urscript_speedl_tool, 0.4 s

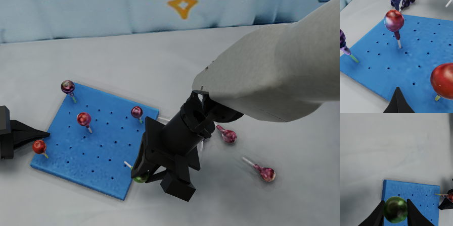R -47 673 224, -59 73 -35, -80 -57 18, 26. L -250 743 328, 88 43 22, 18 14 -97, 0. Camera 770, 0 89 45, 100 0 0

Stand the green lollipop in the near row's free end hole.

speedl(in_tool([-0.011, 0.066, 0.015, -0.26, 0.18, 0.64]), a=5) # right
rq_move(217) # right
speedl(in_tool([0.000, 0.001, 0.000, 0.00, 0.00, 0.00]), a=5) # left
rq_move(255) # left
